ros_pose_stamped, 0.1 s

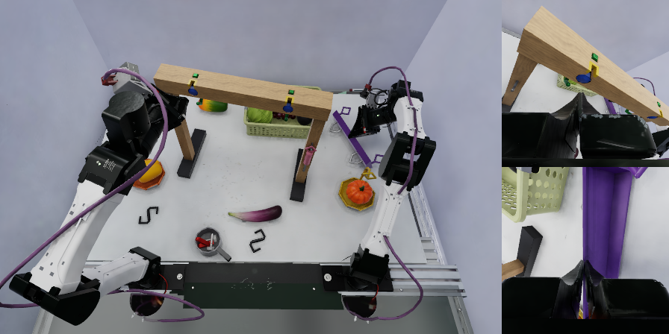R 490 -355 64, 30 58 -75, 30 -81 -51, 4. L 323 176 412, 97 -20 -14, -7 -77 63, 0. Camera -172 21 944, 51 -1 -86, 0 -100 1
right_pose: {position: {x: 0.4895, y: -0.3555, z: 0.0643}, orientation: {x: -0.931, y: -0.100, z: -0.193, w: 0.293}}
right_gripper: {position: 0.0036}
left_pose: {position: {x: 0.3228, y: 0.1756, z: 0.4122}, orientation: {x: 0.733, y: 0.183, z: 0.590, w: 0.284}}
left_gripper: {position: 0.0000}

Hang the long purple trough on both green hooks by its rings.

right_pose: {position: {x: 0.4901, y: -0.3570, z: 0.0972}, orientation: {x: -0.932, y: -0.102, z: -0.196, w: 0.287}}
right_gripper: {position: 0.0000}
left_pose: {position: {x: 0.3228, y: 0.1758, z: 0.4120}, orientation: {x: 0.733, y: 0.183, z: 0.590, w: 0.283}}
